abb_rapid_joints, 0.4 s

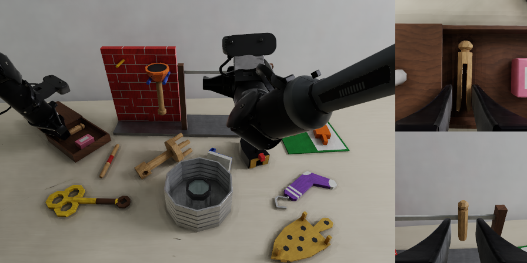R joints 35 120 -67 57 -50 -36, 509 -116 205, 98 -10 -16, -10 -100 0, 26. L joints 9 143 -116 -18 55 57, 549 338 26, 29 -19 -94, -63 -77 -4, 21. Camera 5 -20 452, 78 1 -62, 0 -100 -2
T_ROB_R: MoveAbsJ [34.5,119.8,-67.0,56.7,-50.2,-35.8], vmax, fine, tool0;
T_ROB_R: g_MoveTo 25.9;
T_ROB_L: MoveAbsJ [8.7,143.5,-116.4,-17.8,54.5,57.3], vmax, fine, tool0;
T_ROB_L: g_MoveTo 21.1;

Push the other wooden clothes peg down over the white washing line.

T_ROB_R: g_MoveTo 26.1;
T_ROB_L: MoveAbsJ [8.4,143.3,-116.3,-17.8,55.2,56.8], vmax, fine, tool0;
T_ROB_L: g_MoveTo 20.9;
